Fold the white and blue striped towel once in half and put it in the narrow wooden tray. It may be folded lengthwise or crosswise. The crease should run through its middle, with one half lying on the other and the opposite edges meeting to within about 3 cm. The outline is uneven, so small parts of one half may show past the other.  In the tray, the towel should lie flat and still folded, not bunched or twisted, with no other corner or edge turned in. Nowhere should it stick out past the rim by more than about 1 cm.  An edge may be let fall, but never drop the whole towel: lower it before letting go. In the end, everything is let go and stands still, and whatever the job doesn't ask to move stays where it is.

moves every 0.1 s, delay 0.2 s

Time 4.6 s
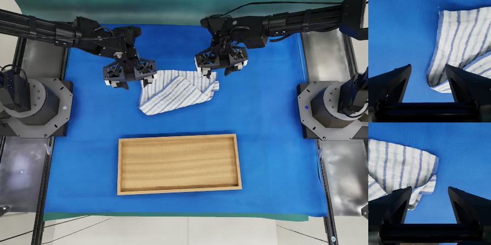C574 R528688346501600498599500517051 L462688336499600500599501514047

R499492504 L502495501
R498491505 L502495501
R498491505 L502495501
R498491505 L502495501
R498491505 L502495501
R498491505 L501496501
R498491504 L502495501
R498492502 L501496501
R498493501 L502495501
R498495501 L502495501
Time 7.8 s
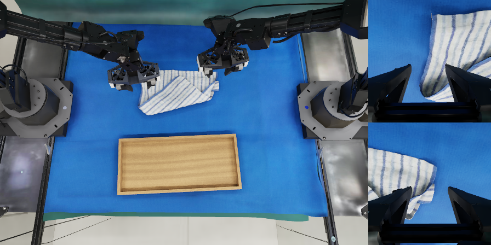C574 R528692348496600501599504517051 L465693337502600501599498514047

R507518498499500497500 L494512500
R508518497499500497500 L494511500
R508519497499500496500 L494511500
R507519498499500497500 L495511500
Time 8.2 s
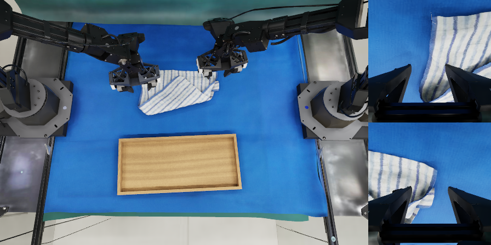C574 R528695349496600501599504517051 L465696337502600501599498514047

R507518498499500497500 L494512500
R508518497498500497500 L493512499
R500500500500500500500 L500500500500500500500
R500500500 L500500500
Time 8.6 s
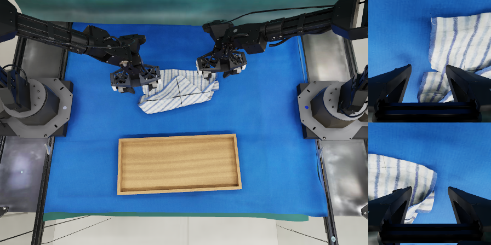C574 R528697349496600502598504517051 L465698337503600501599497514046

hold
hold
R502504500500500499490 L500502500500500500493
R502505499500500499490 L500503500500500500493
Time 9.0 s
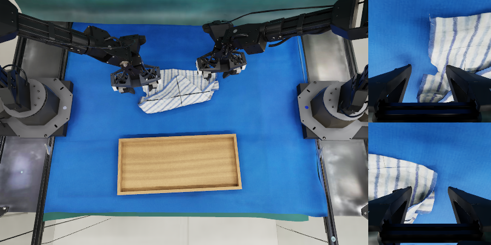C574 R528697349496600502598504517051 L465699337502600501599497514046

R502504499500500499460 L498504500500500500460
R502504500499500499460 L498503500500500501460
R503504499499500499473 L494504499499500502473
R503505498499500499492 L495504499499500502491
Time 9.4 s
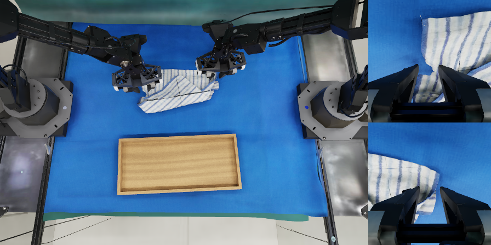C574 R528697349495600502598505517018 L467698337504600501599495514018

R503505498499500499493 L495503499500499502491
R503504498499500499493 L496502500500499501491
R503497499 L495495499
R504489499 L495487499
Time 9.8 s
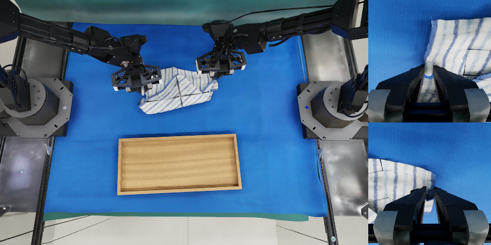C574 R528697349495600502598505517008 L466699337504600501599496515009

R504476497 L495474498
R502466496 L497464497
R501463488500501500493 L499461491500502499491
R501465481 L500461486
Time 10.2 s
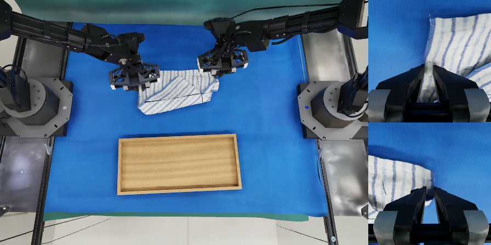C574 R529694349496600501599504516008 L465696337502600501599498515009

R501475469500502499493 L500470477500504500491
R501483462500503500493 L501478471500505499491
R502491465 L501486473500505499491
R504497463500502499493 L501490472500504499491
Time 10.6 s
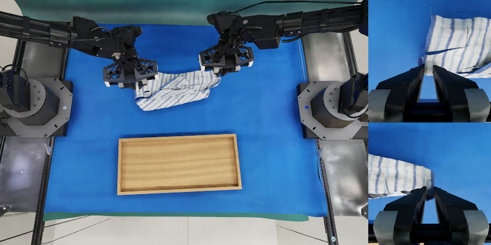C574 R529681342495600502599505513008 L464683332502600500599498513009

R506502462500503498493 L501493473500504499491
R506503462500502498493 L501495473500504499491
R505503471 L501495480500503499491
R506504478500501498493 L501496484500502499491
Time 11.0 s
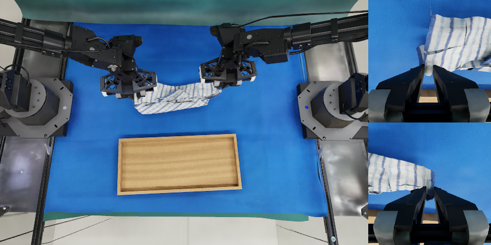C574 R528678329494600502599506508008 L464681322501600500600499508009

R505504481 L502496486500502499491
R505505482500501498493 L502496487
R505505483 L502497488500502499491
R506505487 L502497491
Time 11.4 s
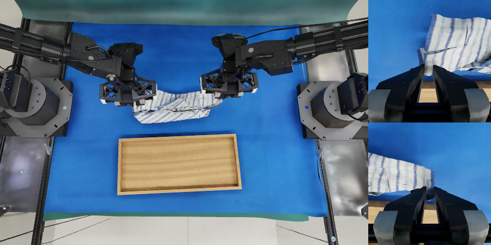C574 R529678322494600502600506506008 L464681317501600500600499505009

R506505488500500498493 L502497492
R505505489 L501497492501501499491
R505505489500501498493 L502497492
R506505489 L502497492500502499491
